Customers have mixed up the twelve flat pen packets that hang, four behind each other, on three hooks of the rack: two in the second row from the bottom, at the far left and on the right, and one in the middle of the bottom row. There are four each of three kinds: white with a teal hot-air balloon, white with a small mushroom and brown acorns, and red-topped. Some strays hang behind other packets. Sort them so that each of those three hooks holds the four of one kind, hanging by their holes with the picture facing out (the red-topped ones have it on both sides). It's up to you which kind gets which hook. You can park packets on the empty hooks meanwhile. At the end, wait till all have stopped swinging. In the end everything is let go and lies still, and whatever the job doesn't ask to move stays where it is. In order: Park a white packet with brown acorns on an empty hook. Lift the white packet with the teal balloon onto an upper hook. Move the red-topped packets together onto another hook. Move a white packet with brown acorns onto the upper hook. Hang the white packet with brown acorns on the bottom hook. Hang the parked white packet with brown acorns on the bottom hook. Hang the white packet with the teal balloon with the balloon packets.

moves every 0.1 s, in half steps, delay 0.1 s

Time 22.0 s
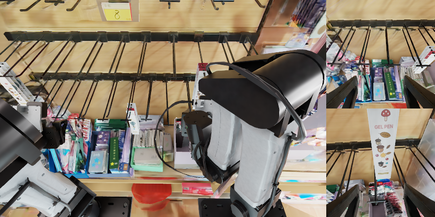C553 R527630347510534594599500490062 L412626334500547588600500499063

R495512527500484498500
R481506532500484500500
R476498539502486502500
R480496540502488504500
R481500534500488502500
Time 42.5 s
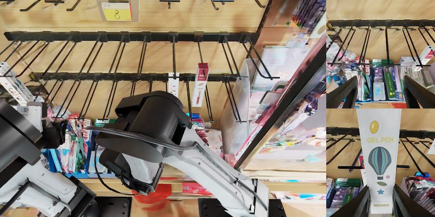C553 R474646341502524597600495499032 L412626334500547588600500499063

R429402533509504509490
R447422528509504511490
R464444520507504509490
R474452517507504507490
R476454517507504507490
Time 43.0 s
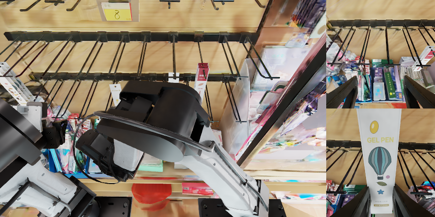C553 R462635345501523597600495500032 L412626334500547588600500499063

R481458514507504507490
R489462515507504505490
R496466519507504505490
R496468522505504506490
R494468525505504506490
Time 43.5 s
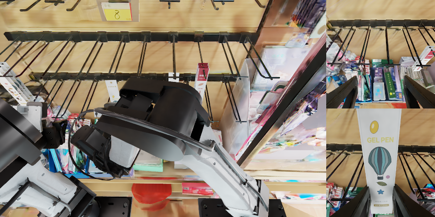C553 R460633348502522597600496499032 L412626334500547588600500499063

R492470519505502508490
R493474511505502506490
R495476507505502506490
R494476505505502506490
R494476505505502506490
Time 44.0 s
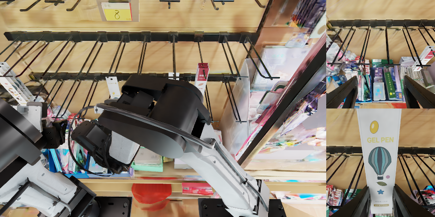C553 R460632350502522598600496498032 L412626334500547588600500499063

R494476505505502506490
R496478504505502506490
R498480504502502504490
R500484502
R500484502
R500486502
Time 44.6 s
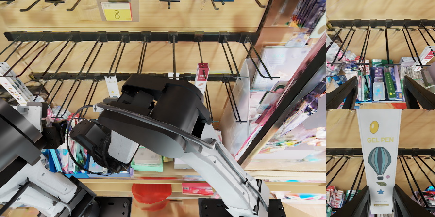C553 R459631350502521598600498498032 L412626334500547588600500499063

R502490502
R504496502
R504500500
hold
hold
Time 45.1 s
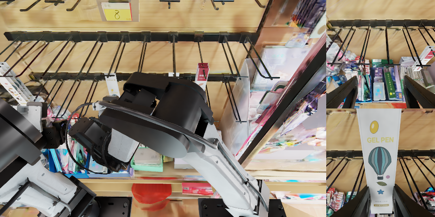C553 R459629350503521598600498498032 L412626334500547588600500499063

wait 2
R504506502
R506510503
R507510505
R507512505
R504514504
R502516502
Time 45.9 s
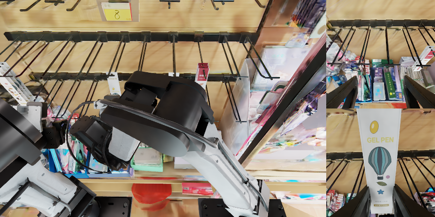C553 R460628351503520598600500496032 L412626334500547588600500499063

R502516500
R502516498
R502516498
R502516498
R502516498
R502518498
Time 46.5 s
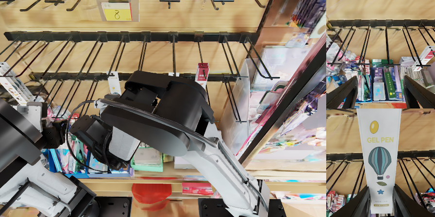C553 R460628352504519598600501496032 L412626334500547588600500499063

R504518498
R504518498
R504516498
R504512498
R502506498
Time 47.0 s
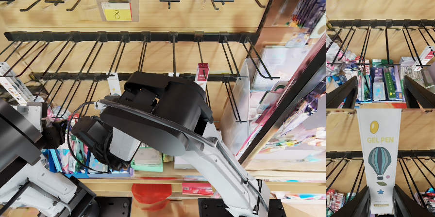C553 R460629352503520598600499497032 L412626334500547588600500499063

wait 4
R500502502
R500504504
R501506508
R501504512
R499504514
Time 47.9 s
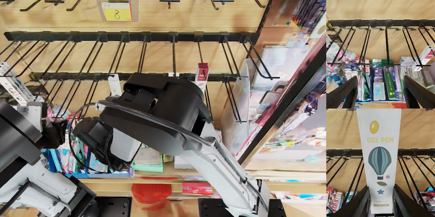C553 R460631352503521598600498497032 L412626334500547588600500499063

R497504514
R498506518
R498506522
R498506520
R498506520
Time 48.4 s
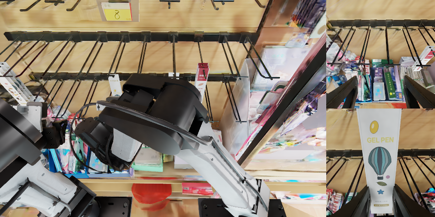C553 R460631353503520598600499497032 L412626334500547588600500499063

R498506518
R498504518
R500504516
R500504516
R499504514
R499504510
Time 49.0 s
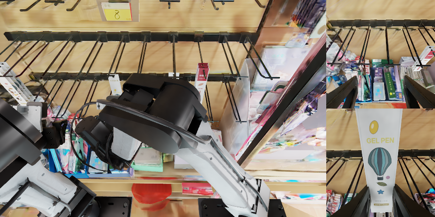C553 R460631354504520598600498497032 L412626334500547588600500499063

R499502506
hold
hold
hold
hold
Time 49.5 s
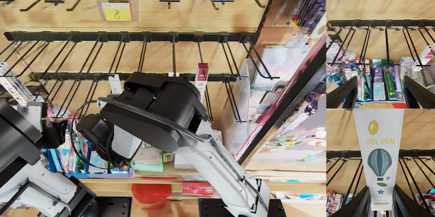C553 R460632355503520598600499497032 L412626334500547588600500499063

R499500490
R496500482
R498498478
R495494472
R491484469500498504490
R488476463499498506490
R486464461501500508490
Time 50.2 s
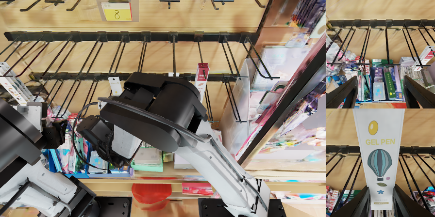C553 R461634355504523597600496497032 L412626334500547588600500499063

R482452460501500512490
R483454470505500512490
R484454482508500515490
R482456486509498511490
R483458488509498511490
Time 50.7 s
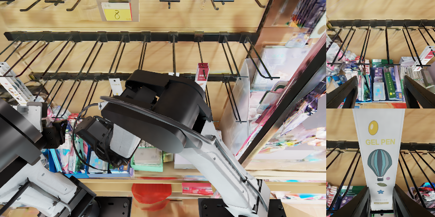C553 R462635353505528596600494496032 L412626334500547588600500499063

R483458490509498511490
R485462491509498509490
R487462489509498507490
R489464489507500505490
R491464489507500505490
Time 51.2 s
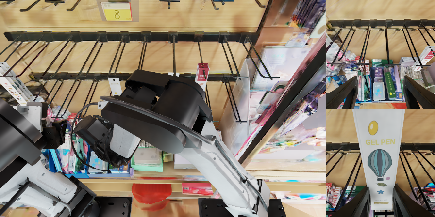C553 R461634353503527596600497498032 L412626334500547588600500499063

R491464489509500505490
R491462489509502507490
R493462489509502505490
R493464489509502505490
R497468492506502503490
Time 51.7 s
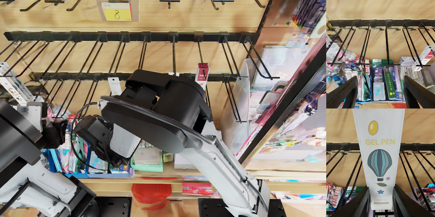C553 R461633353503527596600498498032 L412626334500547588600500499063

R497478492
R499492492
R501500494
R504504496
R502504498
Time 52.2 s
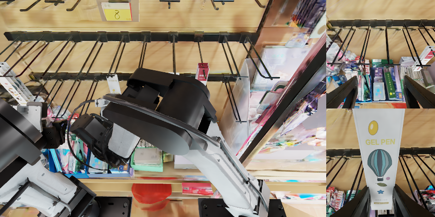C553 R460630352503524597600499497032 L412626334500547588600500499063

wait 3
R499502506
R499502510
R499504514
R498504516
R497504512
